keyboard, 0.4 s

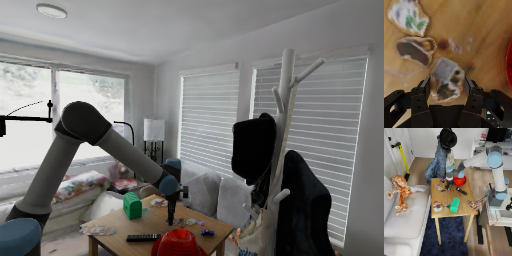R -77 558 976, -1 100 -1, 3 -1 -100, 50. Camera 608, 0 10 100, 100 -5 0

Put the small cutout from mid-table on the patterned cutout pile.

> x1
